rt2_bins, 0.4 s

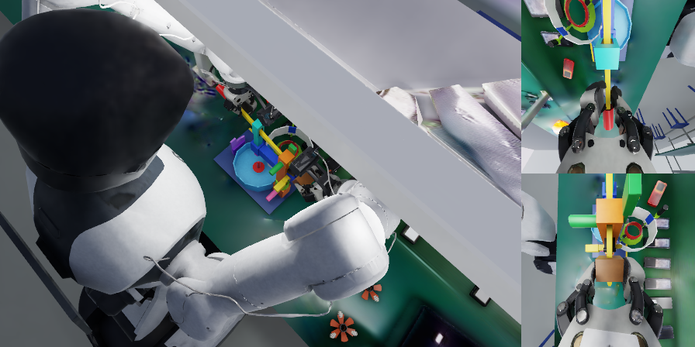R 354 -177 245, 0 70 -72, 100 -1 -1, 46. L 356 62 314, 0 -2 -100, -100 1 0, 8. Camera 54 -318 1131, 24 25 -94, 71 -70 0

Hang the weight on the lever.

0 128 128 128 129 128 129 126 128 128 128 128 128 128 255
